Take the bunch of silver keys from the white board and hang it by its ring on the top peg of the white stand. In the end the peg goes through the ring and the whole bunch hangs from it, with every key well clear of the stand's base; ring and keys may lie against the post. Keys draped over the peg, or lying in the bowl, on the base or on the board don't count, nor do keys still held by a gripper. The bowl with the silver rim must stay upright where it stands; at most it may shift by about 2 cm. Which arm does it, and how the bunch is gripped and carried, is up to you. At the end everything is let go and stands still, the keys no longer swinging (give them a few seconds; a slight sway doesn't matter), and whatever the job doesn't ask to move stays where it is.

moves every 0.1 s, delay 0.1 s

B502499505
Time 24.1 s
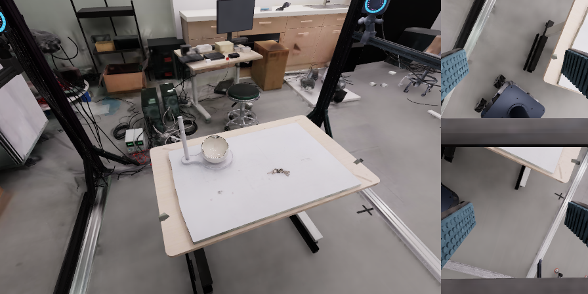C541 R622574316500595532576479561085 L375576310501595530575479563087 E500541

B504498511
B506497516
B508496519
B509495521
B509495521
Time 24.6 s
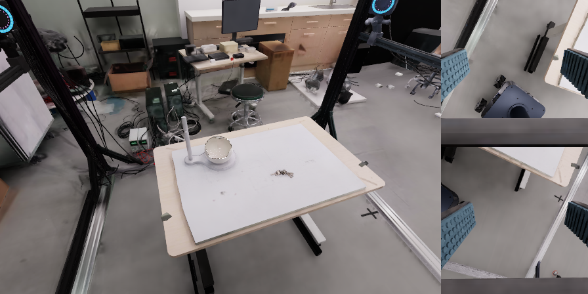C541 R622573317500595532576479561085 L374574311501595530575480563086 E500541

B509495521
B508495521
B509495521
B509495521
B509495521
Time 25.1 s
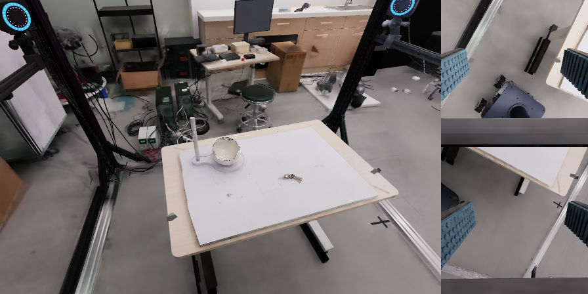C542 R623574317500595532575479562085 L376576309501595530574480564086 E500541

B509495521
B508495521
B508495521
B508495521
B509495521
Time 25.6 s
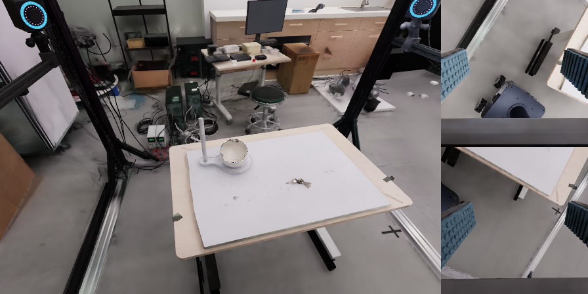C542 R622575320500595532575479562085 L374576311501595530574480564086 E500541

B509495521
B509495521
B509496522
B508496522
B508495522
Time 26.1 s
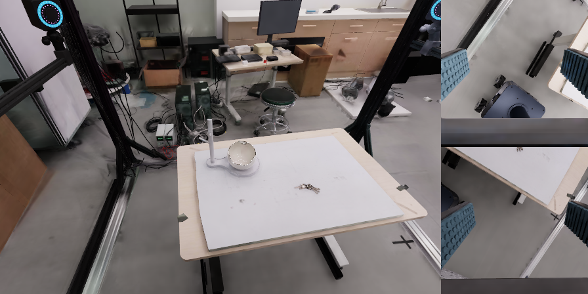C541 R621573319500595532575479563085 L374575309500595530574480565086 E500541

B508495521
B509495521
B509495521
B509495521
B508495521
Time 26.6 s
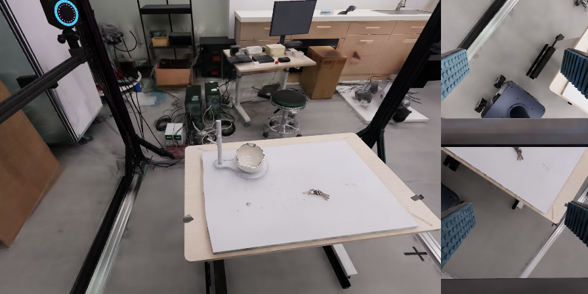C541 R623573317500595532575479563085 L376574308501595530574480564086 E500541

B508495521
B508495521
B509495521
B509495522
B509495521
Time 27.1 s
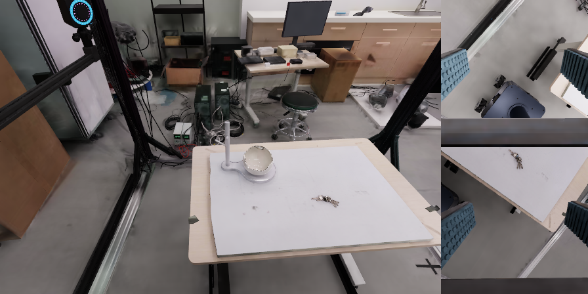C541 R620576315500595532575479563085 L372578306501595530574480564086 E500541

B509495522
B508495522
B508495521
B508495521
B508495521
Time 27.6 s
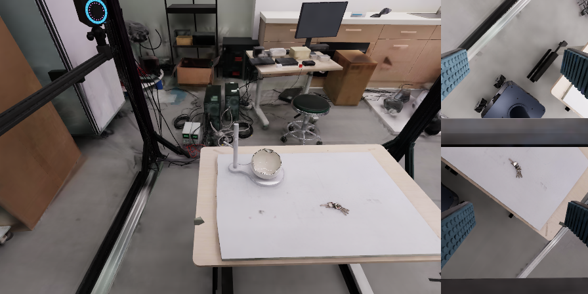C541 R620571317500595532575479562085 L373572309501595530574480564086 E500541

B509495521
B508495521
B509495521
B509495521
B509495522
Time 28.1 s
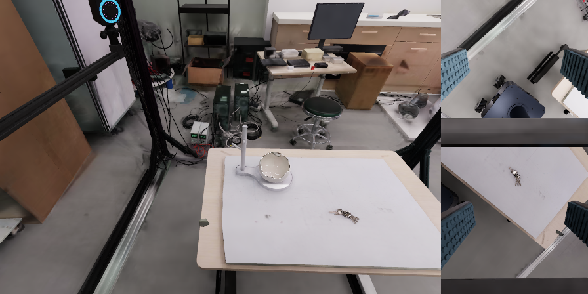C541 R626572320499595532574479563085 L379574308500595530573480565086 E500541

B508495522
B508495522
B508495521
B508495521
B508495521
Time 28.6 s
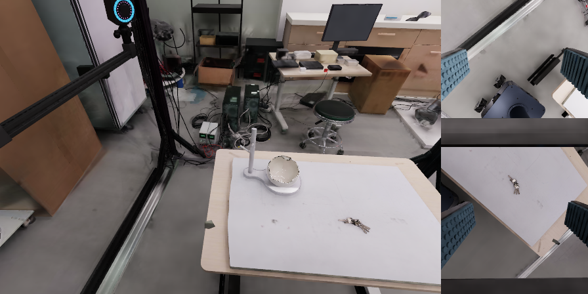C542 R622571318499595532575479563085 L374573307500595530573480565086 E500541

B508495521
B508495521
B509494522
B509494522
B509494521
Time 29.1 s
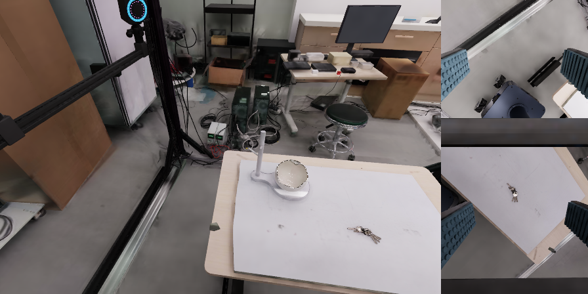C541 R620573318500595532575479563085 L373574309501595530574480564086 E500541

B508495521
B508495521
B508495521
B508495522
B508495521
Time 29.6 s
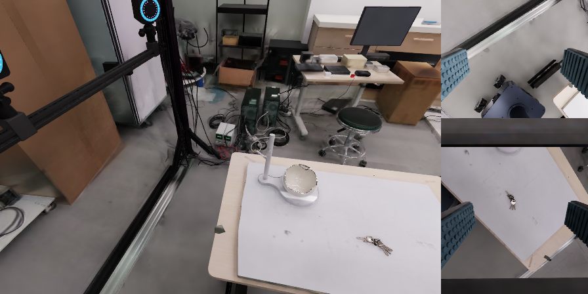C541 R621573320499595532574479563085 L374574308500595530573480565086 E500541

B508495521
B508495521
B509495521
B509495522
B507497516
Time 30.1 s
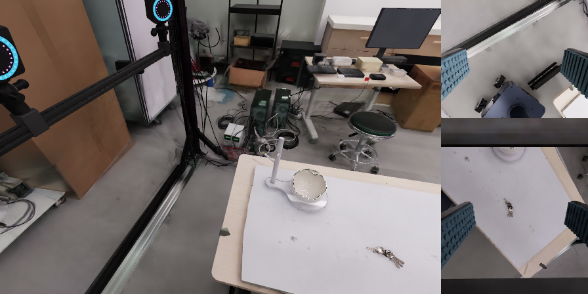C540 R620574321499595532575479563085 L373576309500595530573480565086 E500541

B504498510
B502499506
hold
hold
hold
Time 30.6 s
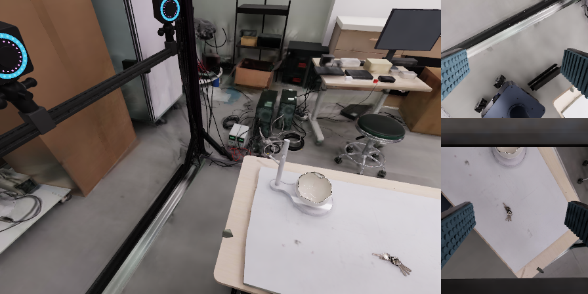C540 R621574319500595532575479563085 L374576310501595530574480564086 E500541

hold
R501503500500499500473
R502506500500499501473
R505518501500497503479
R507527501500494504500
R512541501500492506506
R515552502500489508500
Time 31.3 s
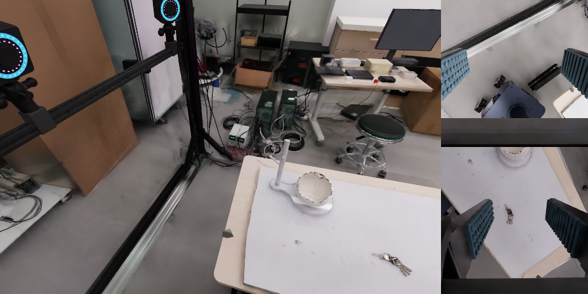C540 R624585320491594532569482570055 L373576310501595530574480564086 E500541

R517557501500489509500
R517558501500490509500
R517559501499490509500
R517561500499489509500
R518562499499488509500
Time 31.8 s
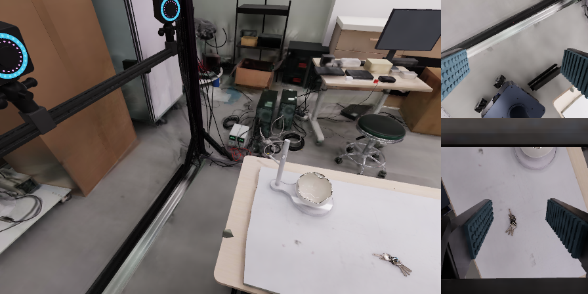C540 R632615322469591528552491585055 L374576310501595530574480564086 E500541

R518562499499489508500
R517560499499489508500
R516558499498489508500
R513558500498490508500
R510557501499490508500
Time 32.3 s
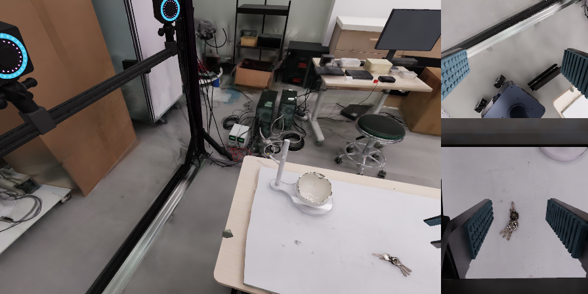C540 R640643322452586520534497594055 L374576310501595530574480564086 E500541

R504550501499493506500
R498544501498496504500
R492537502499498502500
R489533503
R489525502
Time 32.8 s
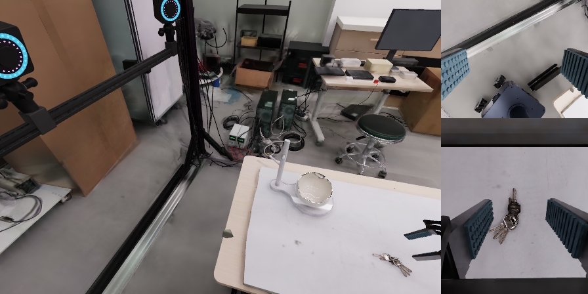C540 R640667324444582514525500597055 L374576310501595530574480564086 E500541

R491518501
R495511501
R497506500
R499502500
hold
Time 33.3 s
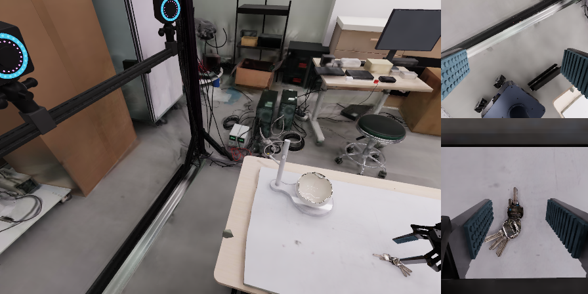C540 R637672324444582514525501597055 L374576310501595530574480564086 E500541

hold
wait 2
R499504500500500500486
R497507500500500500486
R495514499500501500489
R493519499
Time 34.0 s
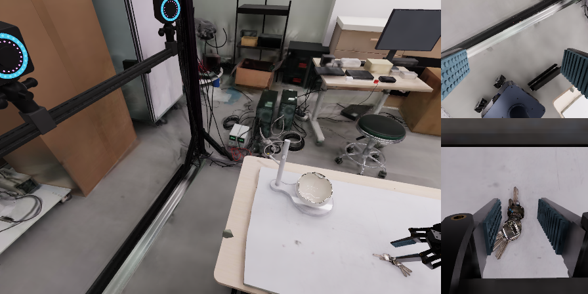C540 R637675325445582515526500597038 L374576310501595530574480564086 E500541

R493518499
R493514501
R495509501
R497505500
R499502500
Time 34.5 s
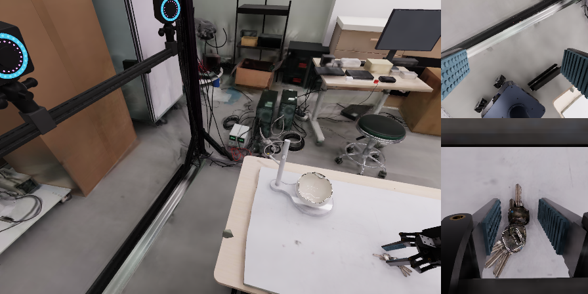C540 R633682324444582514526501597039 L374576310501595530574480564086 E500541

hold
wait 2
R500502500
R500502500
R500502500
R500502500
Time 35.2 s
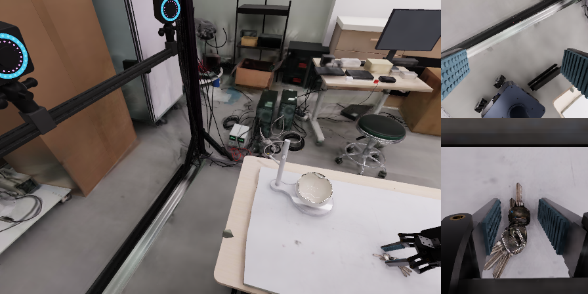C540 R633683324444582514526501597039 L374576310501595530574480564086 E500541

R500503500
R500503500
R500500500
R500500500
R500500500
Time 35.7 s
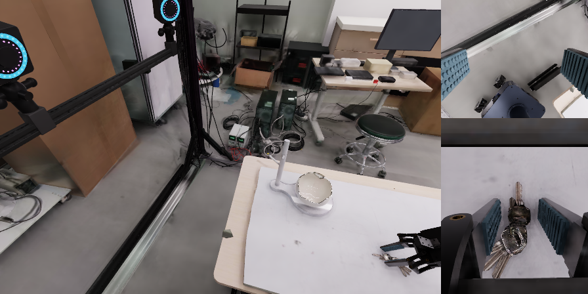C540 R633683325444582514526500597039 L374576310501595530574480564086 E500541

R500499500
R500498499
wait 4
R501499500500501500494
R501498500500502500494
R501498499500501500494
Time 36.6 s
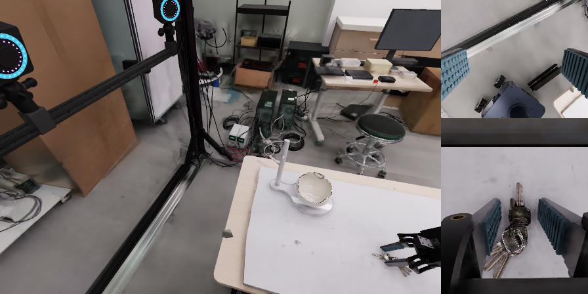C540 R633683324444582515526500597036 L374576310501595530574480564086 E500541

R501499500500500500489
R501500500500500500489
R500500500500500500489
R500500500500500500489
R500500500500500500494
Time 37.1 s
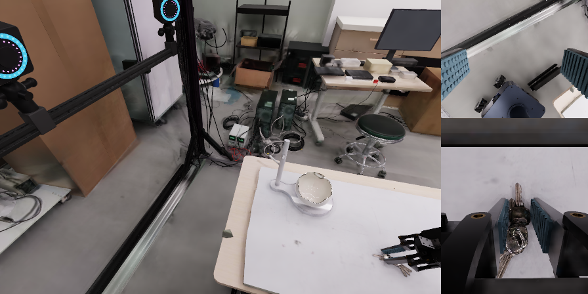C540 R633682324444582515526500596023 L374576310501595530574480564086 E500541

R500500500500500500494
R501500500500500500494
R500500500500500500504
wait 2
R500499500
R500497500
R500492500
R500487500
